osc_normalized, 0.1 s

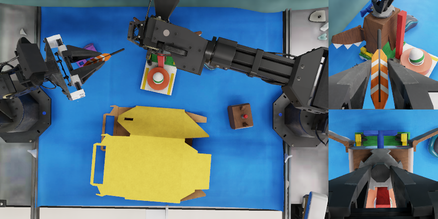R 204 1 164, 30 -6 -95, -19 -98 0, 20. L 138 170 193, 39 -86 -33, -91 -41 -3, 17. Camera 3 -3 722, 2 0 -100, 2 -100 0

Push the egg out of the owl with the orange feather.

[-0.002, 0.000, -0.012, 0.000, 0.000, 0.000, 1.00, 0.001, 0.001, 0.003, 0.003, -0.003, -0.002, 1.00]
